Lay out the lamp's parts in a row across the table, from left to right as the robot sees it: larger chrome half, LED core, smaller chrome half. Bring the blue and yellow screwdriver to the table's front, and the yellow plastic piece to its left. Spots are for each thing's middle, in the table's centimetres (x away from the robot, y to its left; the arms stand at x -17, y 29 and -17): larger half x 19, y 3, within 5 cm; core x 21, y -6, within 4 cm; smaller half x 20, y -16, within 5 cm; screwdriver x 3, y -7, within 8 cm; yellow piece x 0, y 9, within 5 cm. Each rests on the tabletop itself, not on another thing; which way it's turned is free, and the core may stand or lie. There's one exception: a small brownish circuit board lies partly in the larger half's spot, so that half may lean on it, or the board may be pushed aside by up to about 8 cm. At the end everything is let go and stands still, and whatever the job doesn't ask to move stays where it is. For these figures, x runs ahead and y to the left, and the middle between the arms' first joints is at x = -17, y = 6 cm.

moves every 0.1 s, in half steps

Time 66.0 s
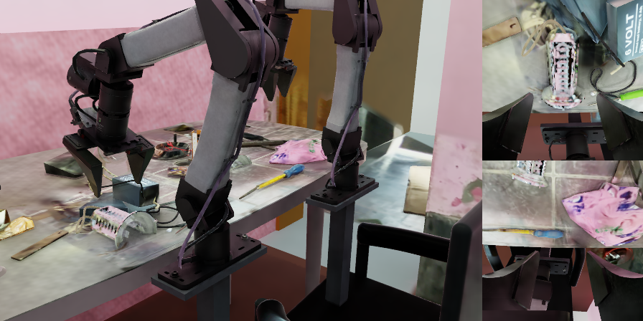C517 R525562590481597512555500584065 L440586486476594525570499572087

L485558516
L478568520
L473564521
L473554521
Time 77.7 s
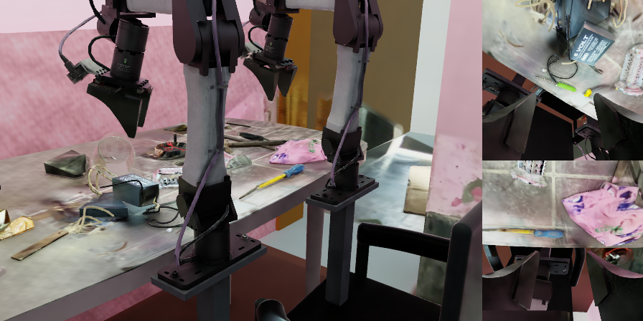C517 R525562590481597512555500584065 L446561503473596501503500600079

L503496497
hold
hold
L497500503
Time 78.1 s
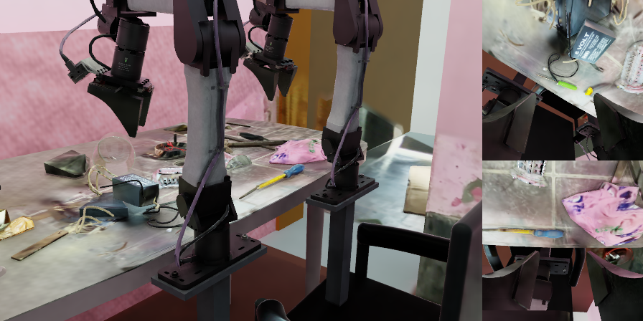C517 R525562590481597512555500584065 L446560502473596501504500600079

hold
hold
hold
hold
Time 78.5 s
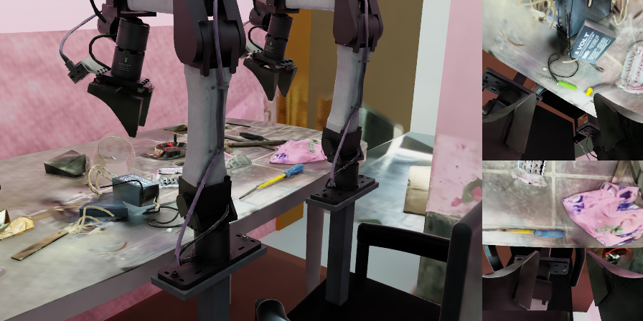C517 R525562590481597512555500584065 L446560502473596501504500600079

hold
hold
hold
hold
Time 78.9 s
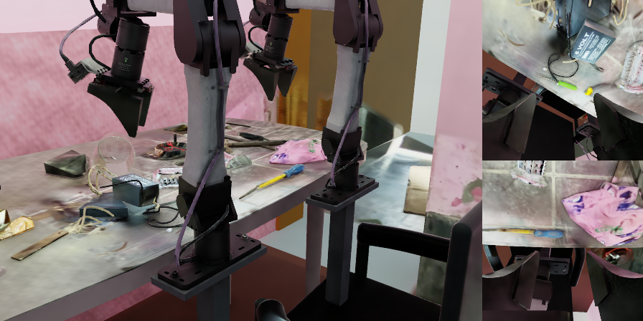C517 R525562590481597512555500584065 L446560502473596501504500600079

hold
hold
hold
hold
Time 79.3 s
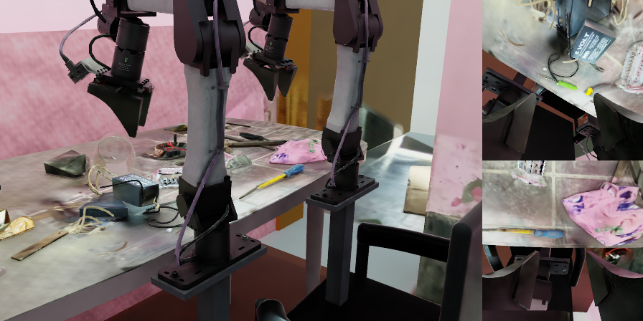C517 R525562590481597512555500584065 L446560502473596501504500600079

done
